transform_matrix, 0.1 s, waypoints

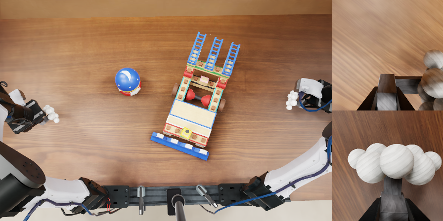R 311 -493 59, 5 16 -99, 94 -35 -1, 24. L 259 473 72, 13 10 -99, 62 -78 0, 16. Camera 61 29 780, 30 -1 -95, -2 -100 0
right matrix: 0.350 0.935 0.049 0.311 0.921 -0.353 0.163 -0.493 0.170 -0.011 -0.985 0.059; gripper: 0.024
left matrix: 0.770 0.624 0.133 0.259 0.616 -0.781 0.104 0.473 0.168 0.002 -0.986 0.072; gripper: 0.016

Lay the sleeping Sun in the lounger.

right matrix: 0.348 0.936 0.057 0.314 0.922 -0.353 0.158 -0.498 0.168 -0.003 -0.986 0.066; gripper: 0.000
left matrix: 0.767 0.628 0.131 0.259 0.619 -0.779 0.103 0.473 0.167 0.002 -0.986 0.072; gripper: 0.000
